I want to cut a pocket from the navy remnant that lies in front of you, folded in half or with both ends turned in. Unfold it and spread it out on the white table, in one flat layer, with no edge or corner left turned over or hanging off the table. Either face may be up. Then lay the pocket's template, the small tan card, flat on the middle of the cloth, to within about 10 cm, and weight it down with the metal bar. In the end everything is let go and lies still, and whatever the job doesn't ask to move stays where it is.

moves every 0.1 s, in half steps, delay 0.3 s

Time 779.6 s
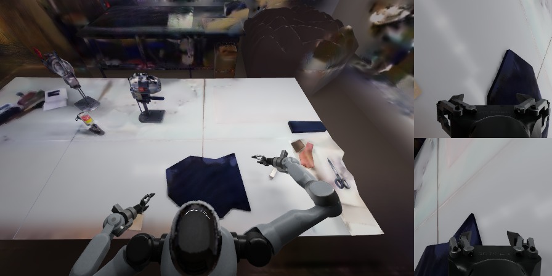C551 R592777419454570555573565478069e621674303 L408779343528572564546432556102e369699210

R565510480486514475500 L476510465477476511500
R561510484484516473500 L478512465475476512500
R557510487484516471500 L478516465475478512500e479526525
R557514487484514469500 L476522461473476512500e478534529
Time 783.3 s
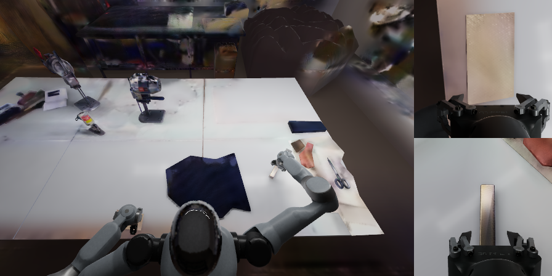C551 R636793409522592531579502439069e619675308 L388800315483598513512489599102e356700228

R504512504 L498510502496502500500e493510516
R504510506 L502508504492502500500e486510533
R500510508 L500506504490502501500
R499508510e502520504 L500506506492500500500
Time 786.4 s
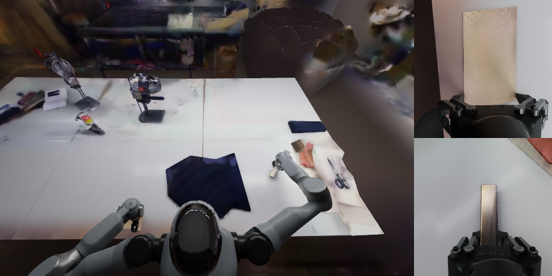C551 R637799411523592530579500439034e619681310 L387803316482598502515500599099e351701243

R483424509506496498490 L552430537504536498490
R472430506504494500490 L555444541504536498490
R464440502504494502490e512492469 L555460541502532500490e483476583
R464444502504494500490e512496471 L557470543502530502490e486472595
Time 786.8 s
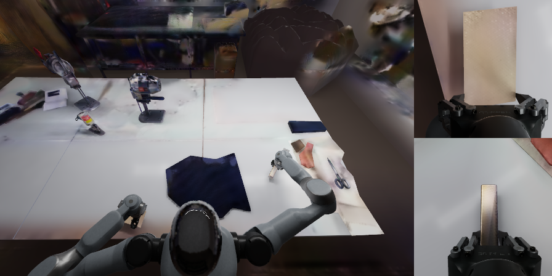C551 R632790409522593530582499443034e620678306 L395789320484599506536501593099e350701247

R462454502504494500490 L557484543500528500490
R458458507506494500490 L557490543500526500490
R460464504506496500490 L555496545502526500490
R460468504504496502490 L557496545500526500490
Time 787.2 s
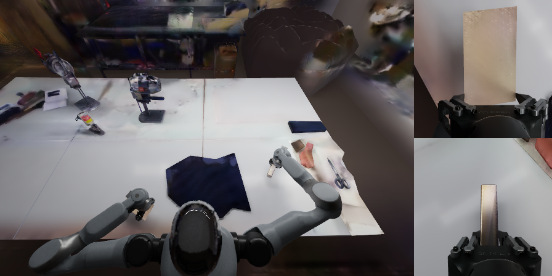C551 R624783407520593530585499447034e622676302 L406783328485598509555500583099e347697264

R458472505504496502490 L555498545500524500490
R458474505504496500490 L555496549502524500490
R456478503504496500490 L557496543500526500490
R454480505506496500490 L559498541500526500490
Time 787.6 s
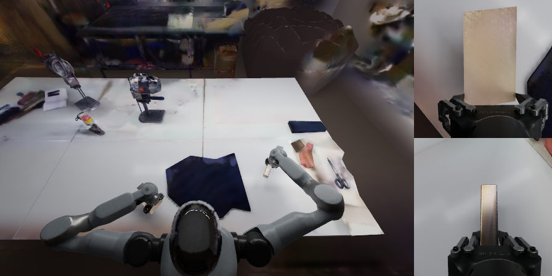C551 R614780405518593531587500450034e622675301 L419782339488598512571500570099e349693286

R452480507506494500490 L560500536500526500490
R452480505504494500490 L562500536500526500490
R452480505504494500490 L562500532500526500490
R452478507506494498490 L562500530500526500490
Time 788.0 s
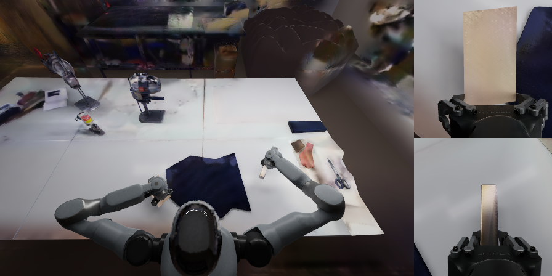C551 R605780402517593532588500453034e622674301 L432781347490598515583500555099e355692303

R452478507506496498490 L566502528500526500490
R450480507504494500490e498506506 L568502526498524500490
R450480507504494500490e500510506 L568502524498524498490
R452484505504496500490 L567502522500524498490
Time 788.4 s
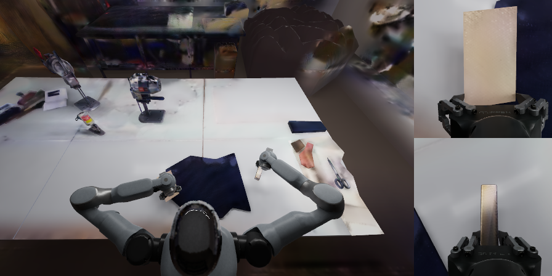C551 R596780401516593533590500456034e622674302 L443781352492598517591500541099e361693315

R456486501504496500490 L569504516500524500490
R452484503504494500490 L571504514500524500490
R452482505504494500490 L571504514500524500490
R452484505504494500490 L571504512500524498490
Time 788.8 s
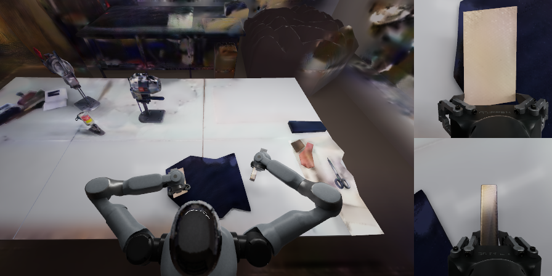C551 R586779399515593533591500459034e621674304 L459782356496598517598500522099e372694328

R452484503504494500490e499512510 L573508510500524498490
R452484503504494500490e499516510 L571510512500526500490
R452484503506496502490 L569518512500528500490e561474540
R456484503504496500490 L563524510500528500490e558466535
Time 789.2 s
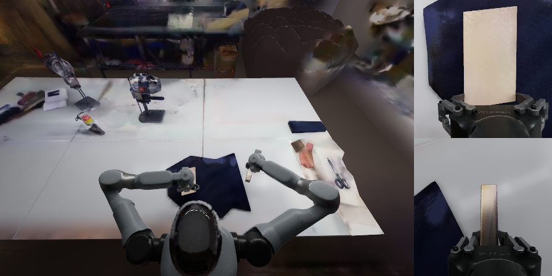C551 R577779397514593533593499463034e619674306 L471783359499598517600500506099e382694337

R470486506 L533514508500518502490
R475484510 L525518509
R477484509506498500490e500516506 L529524510
R470484508504496500490e500520506 L528528504e535492516
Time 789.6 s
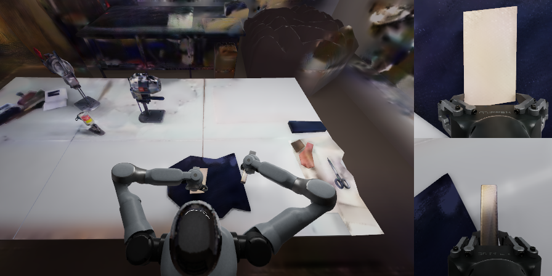C551 R569779395512593534594500466034e619676309 L483786360502599517599500488099e393691344

R480486507 L520522503e527486512
R490486509 L512516505
R487484509504498500490 L508518504
R485484511 L508518502
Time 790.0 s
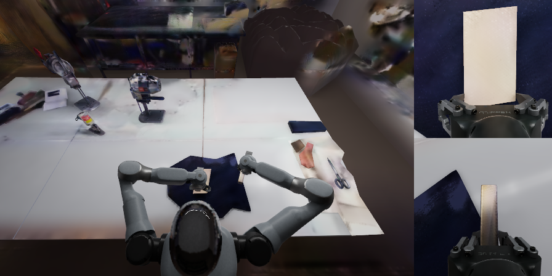C551 R564779395512593534594500467034e618677311 L488791361502599517599500488099e398691347

R489484511e504516500 L506516500
R491484511e504520500 L506514500
R493486510 L506514500
R499486510 L508512500
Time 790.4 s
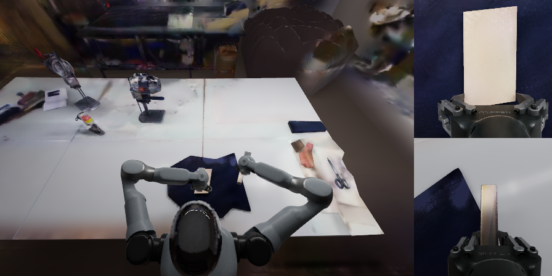C551 R561779394512593534595500468034e618679312 L490793363502598517599500488099e401692348

R499484512506500500490 L506512500
R497484512 L504510498
R499484512 L502506498e506492502
R501484512e504510496 L502502498e504490502
